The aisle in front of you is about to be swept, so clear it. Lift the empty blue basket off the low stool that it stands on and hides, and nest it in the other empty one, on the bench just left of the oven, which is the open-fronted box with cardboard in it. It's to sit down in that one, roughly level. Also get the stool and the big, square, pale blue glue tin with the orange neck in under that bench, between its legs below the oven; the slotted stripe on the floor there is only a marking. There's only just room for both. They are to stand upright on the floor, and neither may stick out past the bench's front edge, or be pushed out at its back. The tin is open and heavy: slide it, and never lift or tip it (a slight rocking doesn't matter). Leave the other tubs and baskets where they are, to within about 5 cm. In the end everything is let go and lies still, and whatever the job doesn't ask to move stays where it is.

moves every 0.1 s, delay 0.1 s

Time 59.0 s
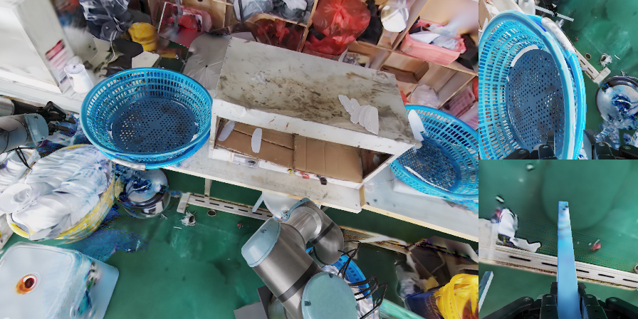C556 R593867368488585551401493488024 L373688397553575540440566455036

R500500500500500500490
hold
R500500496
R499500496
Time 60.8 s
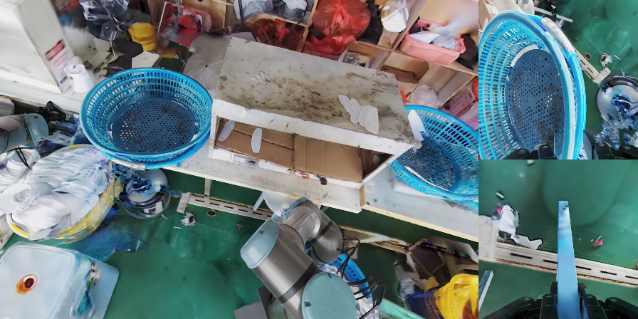C556 R593867371488585552401493489024 L373688397553575540440566455036

R502501511
R502501511
R502502511500502500490
R502502511501502500490
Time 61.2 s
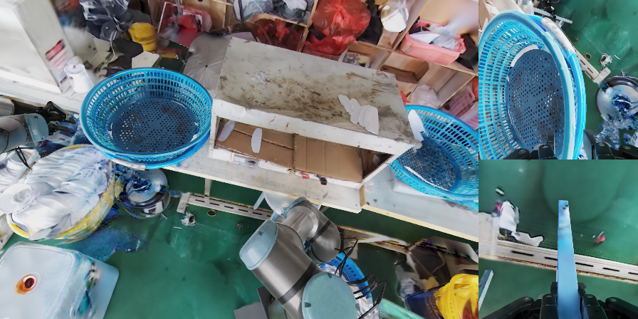C556 R594867373489584553401493491024 L373688397553575540440566455036

R502502511
R502502511501503500490
R502501512
R502501512
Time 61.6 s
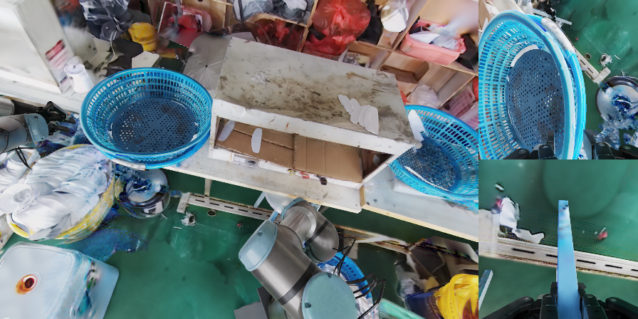C556 R594868376490584553401493493024 L373688397553575540440566455036

R502501512500503500490
R502501511
R502501511501503500490
R502502511
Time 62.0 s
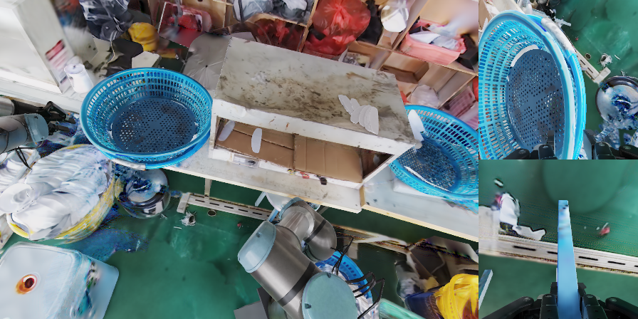C556 R595868379491584554400493494024 L373688397553575540440566455036

R502502511
R502501512501502500490
R502501512501503500490
R502501512
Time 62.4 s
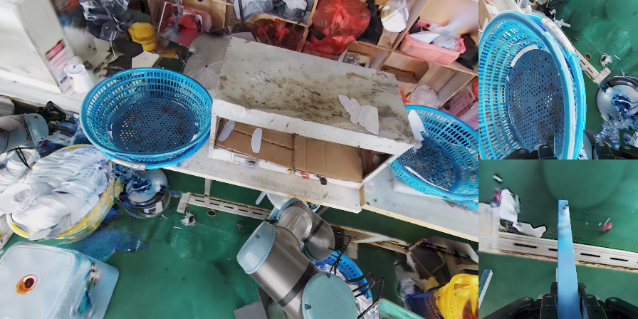C556 R595868382492583555400493496024 L373688397553575540440566455036

R502501511
R503501511500503500490
R503501511
R502501511501503500490
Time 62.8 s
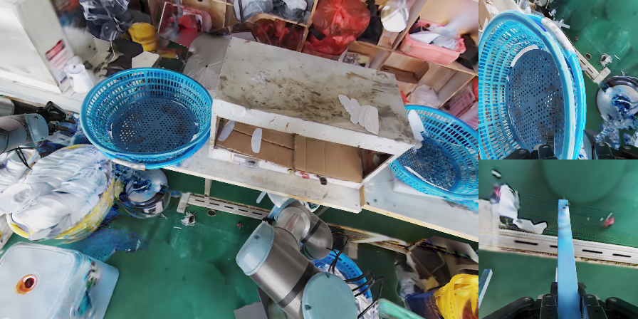C556 R596868385493583555400493498024 L373688397553575540440566455036

R502502511
R502502511
R502502512501503499490
R502501512
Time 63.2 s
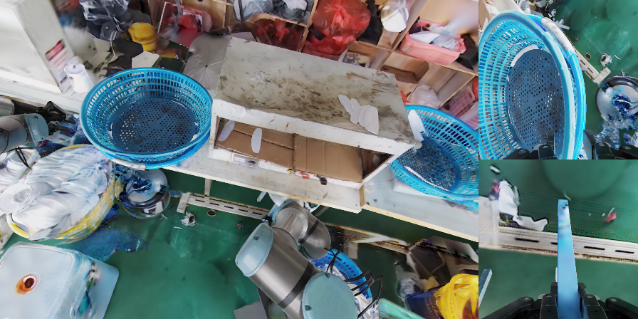C556 R596868387494583556400493500024 L373688397553575540440566455036

R502501512501503499490
R502500511
R503500511501503500490
R503500511
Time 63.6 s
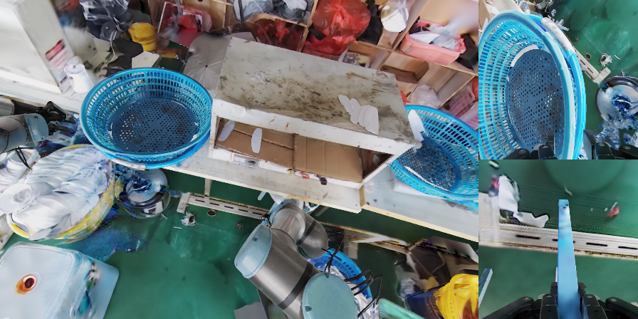C556 R597869390495582557400493502024 L373688397553575540440566455036

R503500512
R503500512500503500490
R502500512
R502500512501503500490
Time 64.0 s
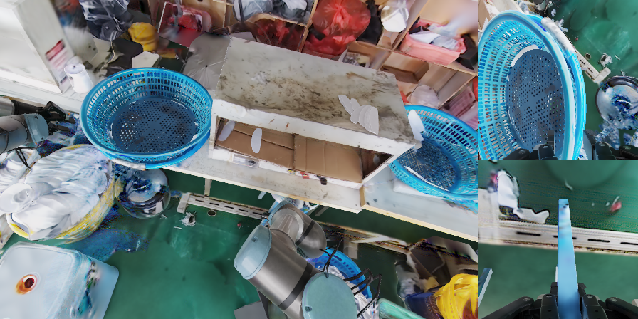C556 R597868393496582557400493504024 L373688397553575540440566455036

R502500511501503500490
R502500509
R502500508
R502500508500502500490
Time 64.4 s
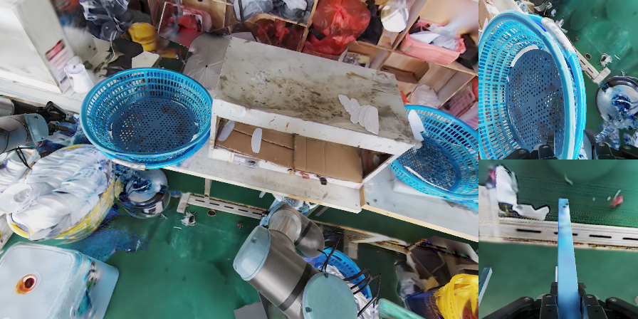C556 R598868395497582558400493506024 L373688397553575540440566455036

R502500507
R502501507500502500490
R502501507
R502501506501502499490
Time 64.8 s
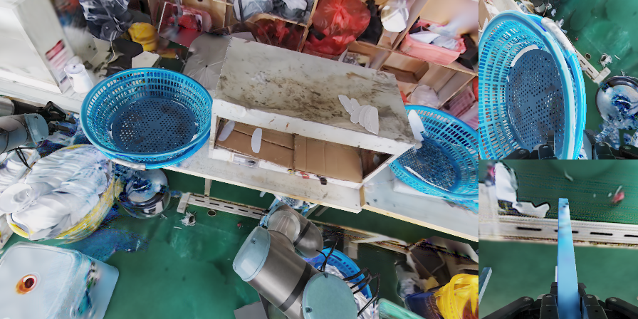C556 R598868397498581558401493507024 L373688397553575540440566455036

R501500506
R501500505
R501500505
R502500505500501500490
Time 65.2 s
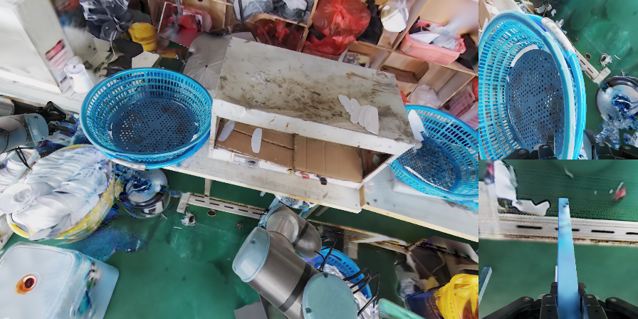C556 R598869398499581558401493508024 L373688397553575540440566455036

R502500505
R501500505500502500490
R501500504
R501500504
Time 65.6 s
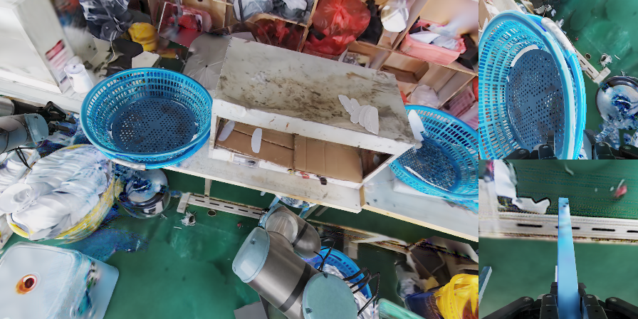C556 R598869400500581559401493509024 L373688397553575540440566455036

R501500503
R502500504
R502500504
R501500504500501500490
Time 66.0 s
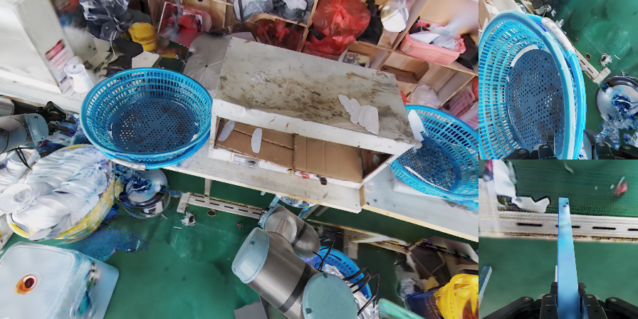C556 R599869400500581559401493510024 L373688397553575540440566455036

R501500504
R501500503
hold
hold
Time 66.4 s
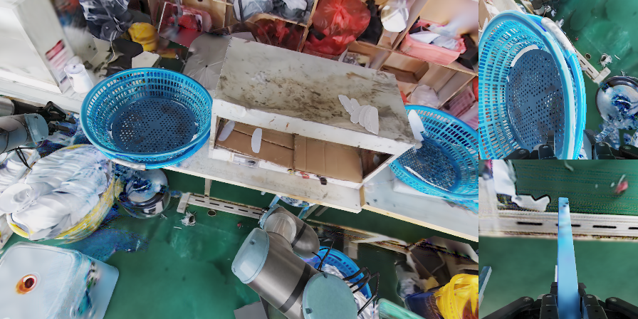C556 R599868401500581559401493510024 L373688397553575540440566455036

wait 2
R500502498
R500503496
R499502493500501500531
R499501491500501500531
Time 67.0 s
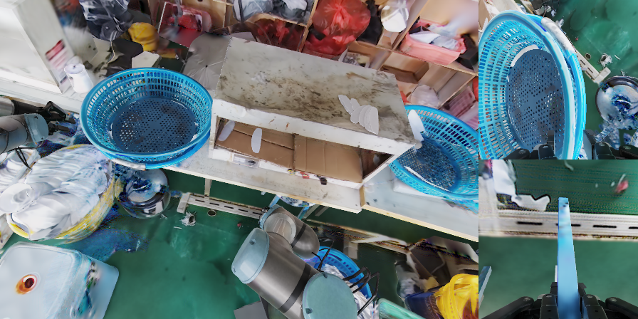C556 R599869401500581559401493510024 L373688397553575540440566455036

R499483478500501500531
R499465467501500500532
R499447458500500499530
R497436450498500500513
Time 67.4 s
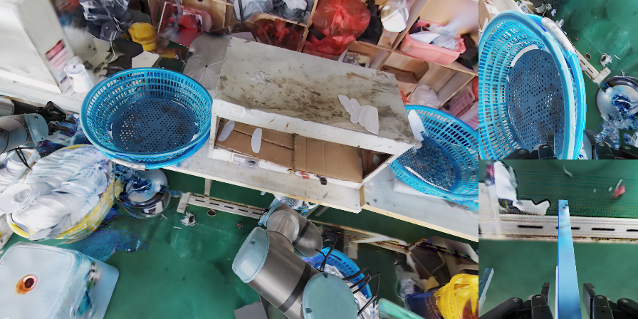C556 R598866397500581559401493511049 L373688397553575540440566455036

R493430447495501500533
R494444459495501500533
R491442459493501500532
R488441458490501500532
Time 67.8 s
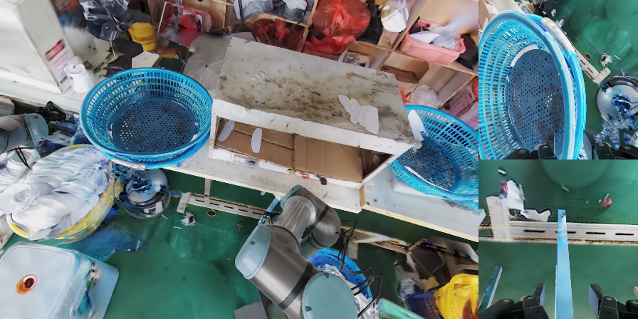C556 R597851385500582557401493511060 L373688397553575540440566455036

R485436455487502500522
R482431452484502500507
R480428450482502500500
R479426449481502501500
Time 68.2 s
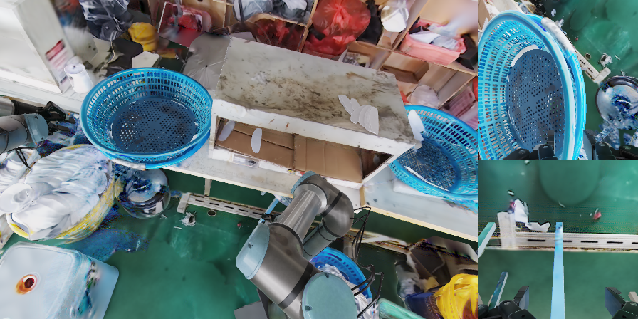C556 R593835374501588547401494513088 L373688397553575540440566455036

R483443461486502500500
R483443461486502501500
R483442460485502500500
R481436456484502501500
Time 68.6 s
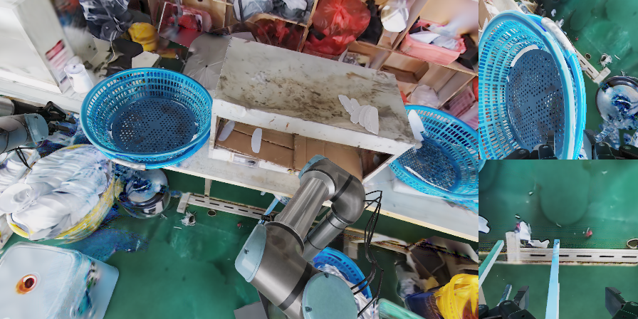C556 R589822365501593536401495515088 L373688397553575540440566455036

R479431452482502501500
R478428450481502501500
R478427448481502501500
R483444460485501500500
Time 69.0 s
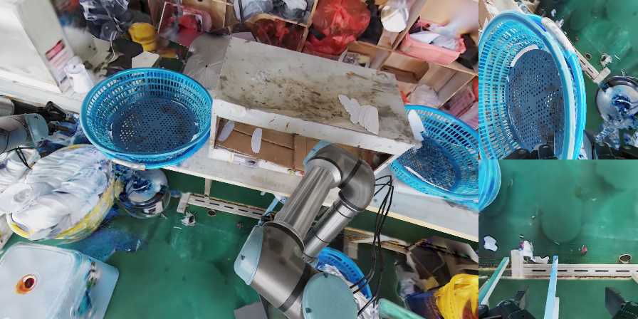C556 R585806354500597523402496517088 L373688397553575540440566455036

R483444460485501500500
R482442459485501500500
R481437455483502500500
R484449464487502500500
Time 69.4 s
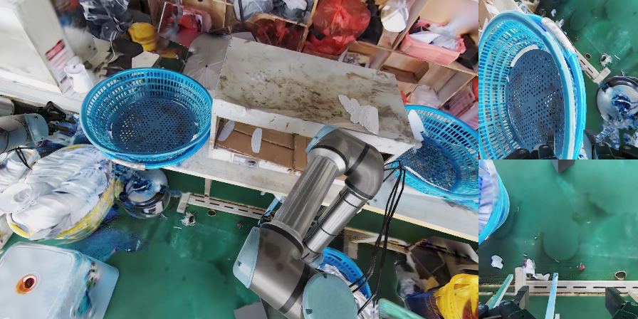C556 R580790343500600509402499519088 L373688397553575540440566455036

R489464474490501500500
R493479484494501500500
R497490491497500500500
R499495495
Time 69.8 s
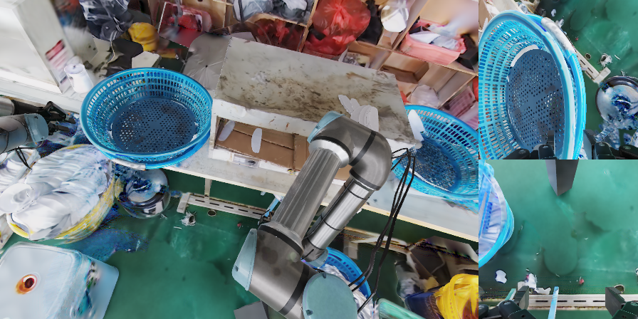C556 R577781337500600501402500520088 L373688397553575540440566455036

R500498497
hold
hold
hold
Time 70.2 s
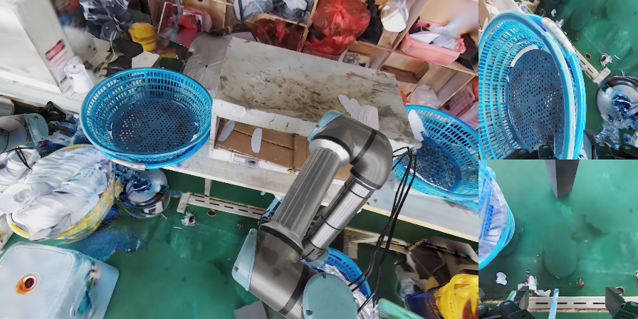C556 R577780337500600500402500520088 L373688397553575540440566455036

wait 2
L498501499
L494503498501501501500
L488506497502503502500
L480511494503505503500
L472516492504507505500
L463521489505508507500
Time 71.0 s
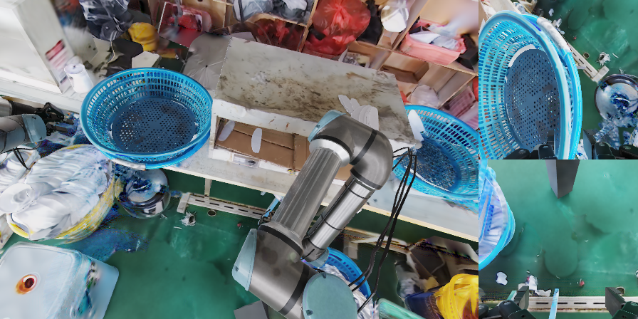C556 R577781337500600500402500520088 L370690396552575540438566458036

L455525485507510508500
L448529482508512509500
L441533478509514511500
L436536474510515512500
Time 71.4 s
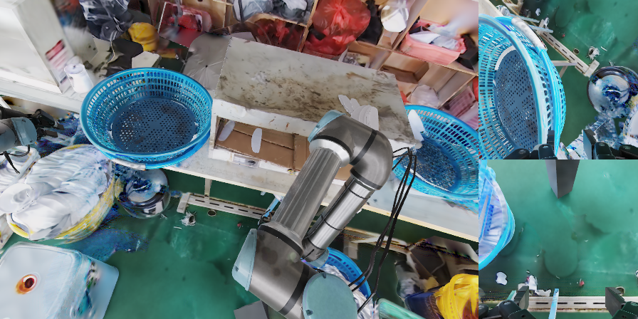C556 R577781337500600500402500520088 L359695392551576540430564467036

L431540469510517512500
L427542465511518513500
L424545461511520513500
L423546456511521514500
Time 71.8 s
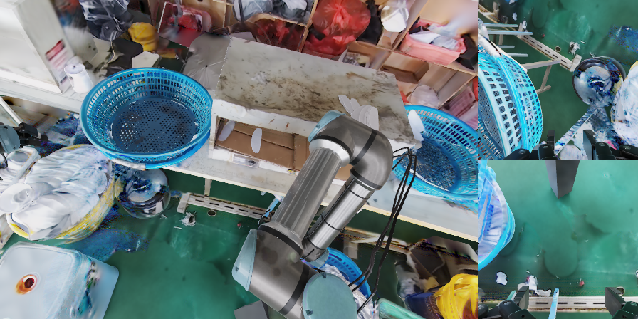C556 R577781337500600500402500520088 L344703386548578540421559481036

L422548452512522514500
L422549448512522514500
L423550444512523514500
L424550441512523514500
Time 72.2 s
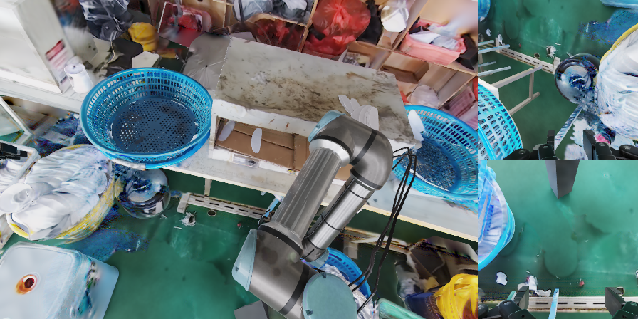C556 R577781337500600500402500520088 L323716374546579539413549504036

L426550438512523514500
L429549436512523514500
L433549434512523513500
L437548433512523512500
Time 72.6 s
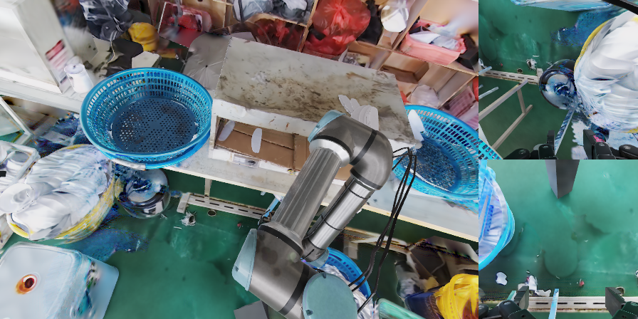C556 R577781337500600500402500520088 L305727360545581539411537526036

L442546433511523512500
L446544434511522511500
L451542435511521510500
L456540438510520509500
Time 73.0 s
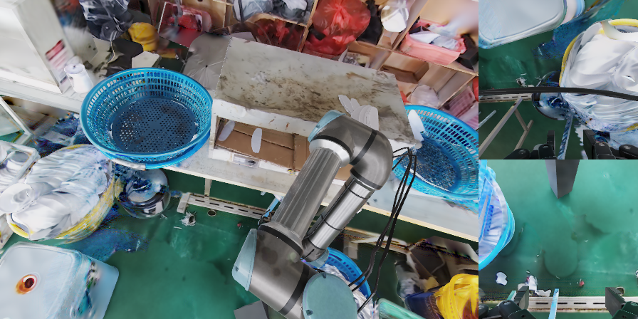C556 R577781337500600500402500520088 L291738344544581538414525545036

L461537441509518509500
L465534445509517508500
L470530450508515507500
L475526456507513506500
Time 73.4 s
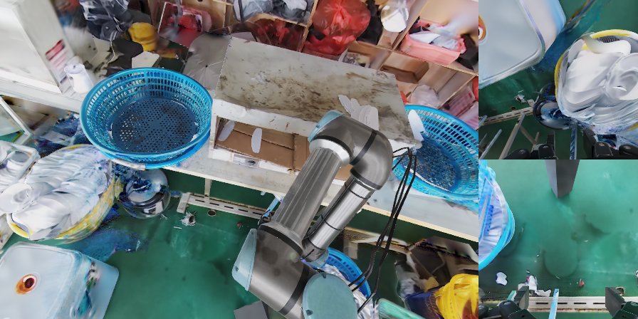C556 R577781337500600500402500520088 L282746331544581538421515559036

L480522463506511505500
L485518470504509504500
L489513478503506503500
L493509486502504502500
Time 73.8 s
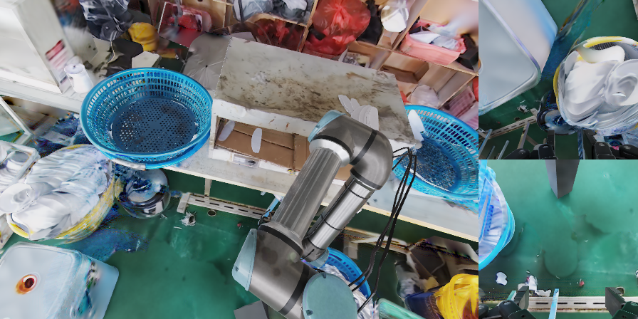C556 R577781337500600500402500520088 L278750323544581538426509566036

L496506492
L498504496
L500503498
L500502498
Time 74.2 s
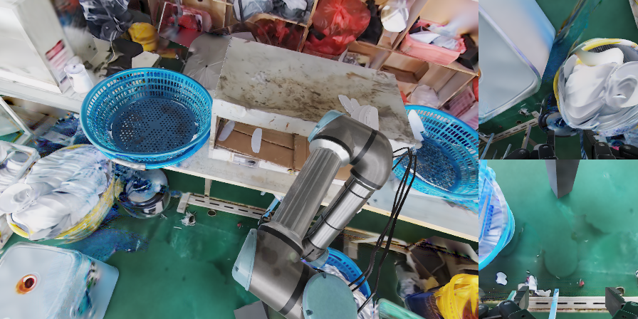C556 R577781337500600500402500520088 L276752321544581538427507568036

hold
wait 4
L500503500
L498513497500503501500
L495528494501507503500
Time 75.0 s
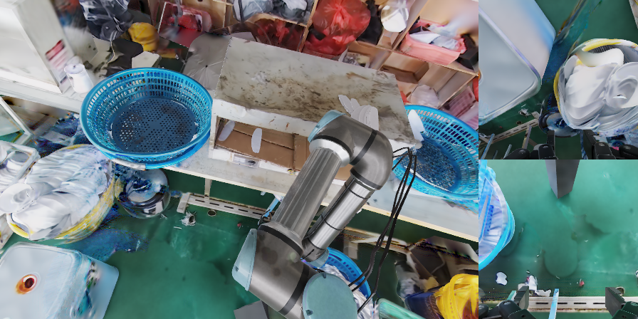C556 R577781337500600500402500520088 L276753320544581538427507568036

L491546489501513505500
L488564482502518507500
L488582476502523508500
L489597468503527509500
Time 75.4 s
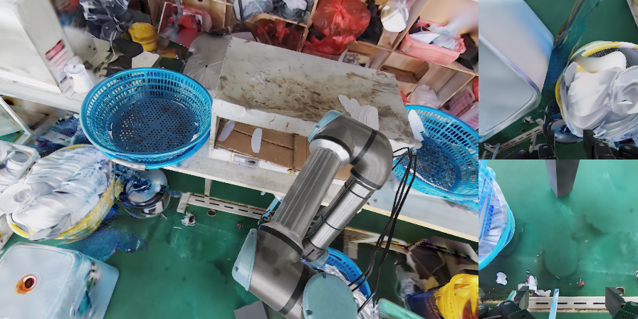C556 R577781337500600500402500520088 L275762318544583535434504575036

L492609461504531509500
L496617454504534509500
L502621448505536509500
L504593459504528506500
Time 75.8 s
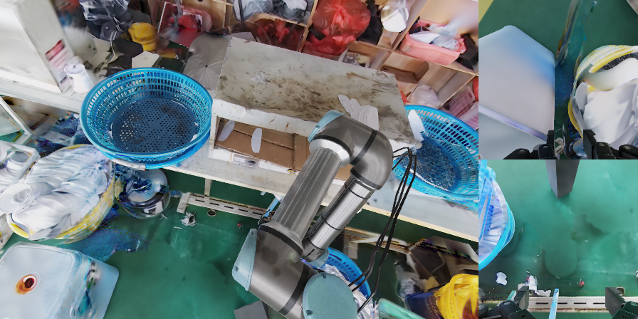C556 R577781337500600500402500520088 L273787309546585526454497589036

L509593455504528506500
L513592452504529505500
L518596446504531504500
L522596443504532503500
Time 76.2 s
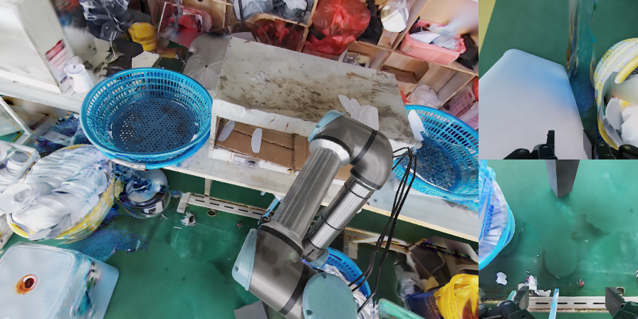C556 R577781337500600500402500520088 L274811298546587518477492597036

L524589444504530502500
L525578448504527501500
L522563456504522501500
L517545467503517500500
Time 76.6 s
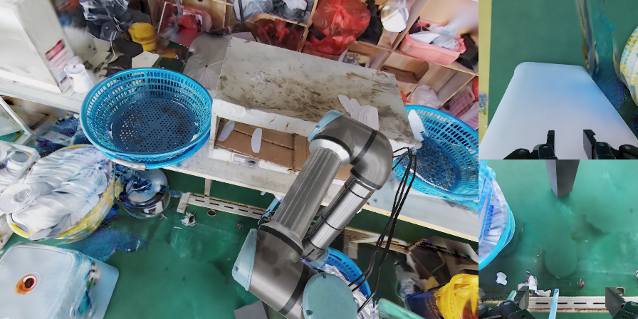C556 R577781337500600500402500520088 L281835283548587508505488599036

L511528479502511500500
L507516488501506500500
L503508494501503500500
L501503498
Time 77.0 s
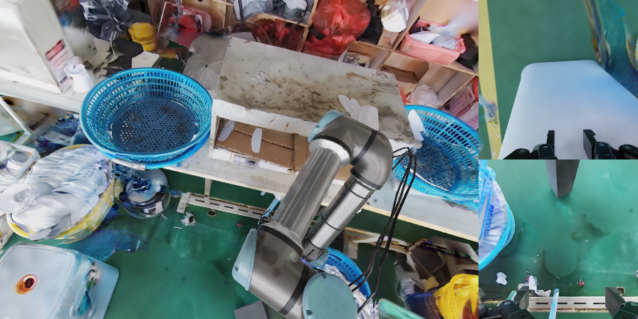C556 R577781337500600500402500520088 L283842278549587505513487598036

hold
hold
hold
hold
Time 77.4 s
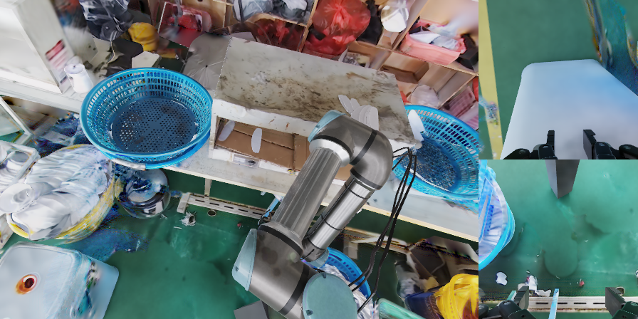C556 R577781337500600500402500520088 L284842278549587505514486598036

L501501503500501500540
L502503505499501499540
L505505507499501499540
L508506509499501499540
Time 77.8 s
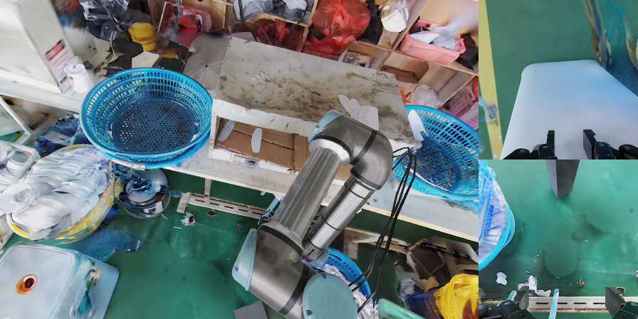C556 R577781337500600500402500520088 L283842278549587505515486598040

L510506508499500499540
L510505507500500500528
L510502505500500500513
L509499503500500500512
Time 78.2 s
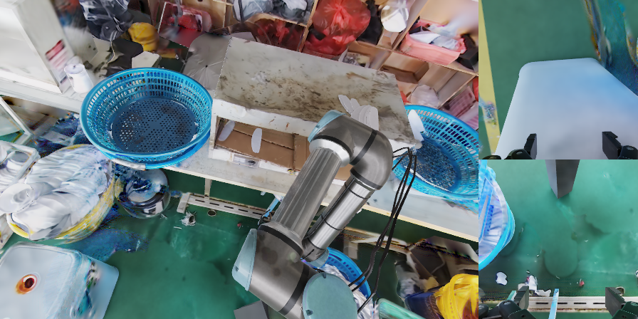C556 R577781337500600500402500520088 L285844280549587504515487598078

L507495502500500500508
L506493501
L507493498499499500500
L507493497499498499500
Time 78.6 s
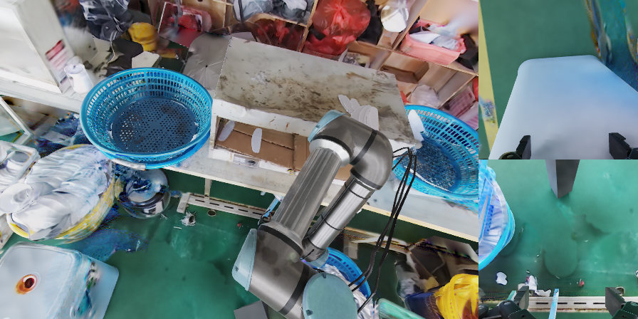C556 R577781337500600500402500520088 L288844280549587504515487598088

L510494495499497499500
L513495493498497498500
L516496491498496498500
L518496489498496498500
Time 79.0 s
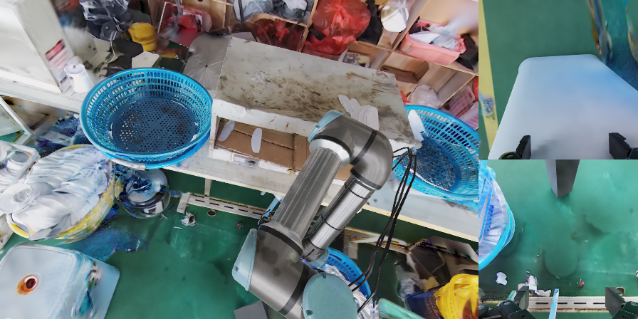C556 R577781337500600500402500520088 L290843279550586504513488598088

L516496490498496498500
L517496489498496498500
L517496489498496498500
L515496490498497498500
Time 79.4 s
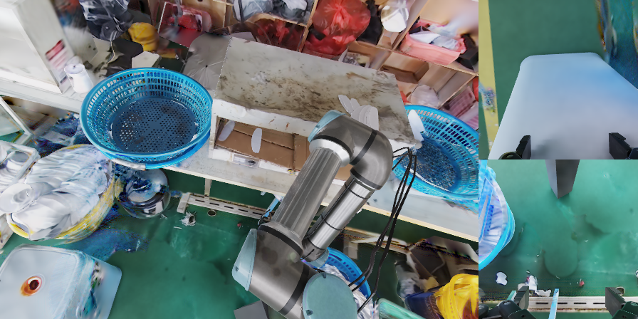C556 R577781337500600500402500520088 L294842276551586505510489599088

L516496490498496498500
L516496490498496498500
L515496491499496498500
L515496491499496498500
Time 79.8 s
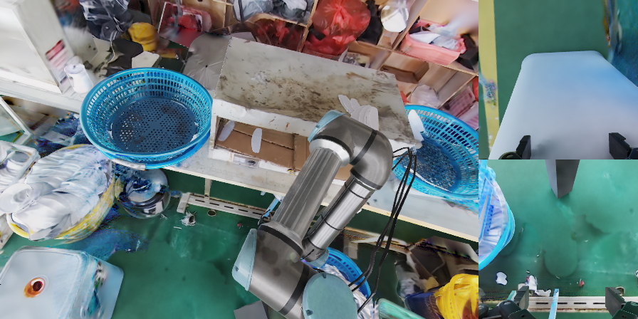C556 R577781337500600500402500520088 L298841273552585505506490599088

L514496492499497498500
L514496493499497498500
L513496493499497499500
L512497494499497499500
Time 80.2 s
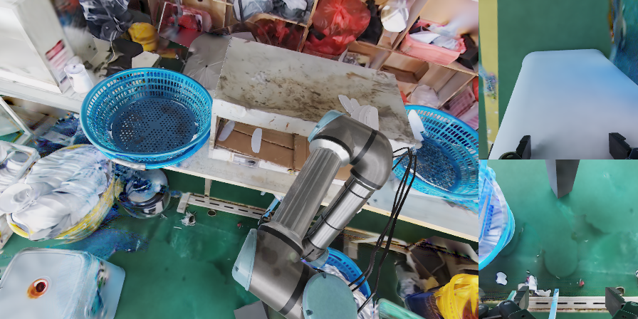C556 R577781337500600500402500520088 L301841271553584506504491600088

L511497494499497499500
L510497495499498499500
L509497496499498499500
L508497496
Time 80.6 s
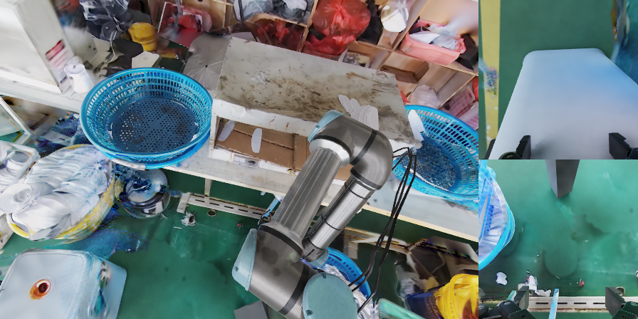C556 R577781337500600500402500520088 L304840270554584506502491600088

L507497496499498499500
L506498497
L506498497
L505498498499499499500
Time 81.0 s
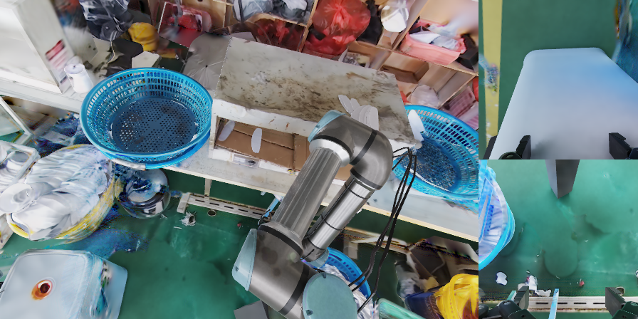C556 R577781337500600500402500520088 L305840269554584507500492600088

L505498498
L505498498
L505498498499499499500
L504498498
